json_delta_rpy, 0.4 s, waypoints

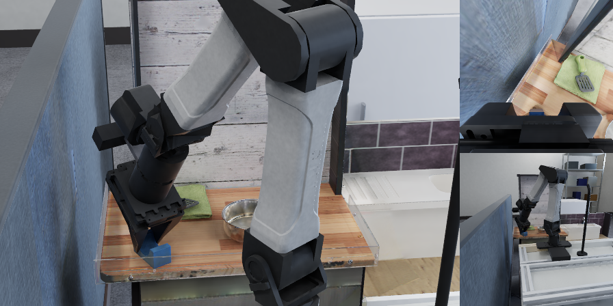R 246 171 18, 49 29 -82, 50 -87 0, 27. Camera -683 144 582, 91 -9 -41, -10 -99 0

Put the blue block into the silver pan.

{"arm": {"position": {"x": 0.6, "y": -6.0, "z": 24.1}, "rotation": {"roll": -0.2, "pitch": 0.2, "yaw": -0.5}, "grip": 0.00}}
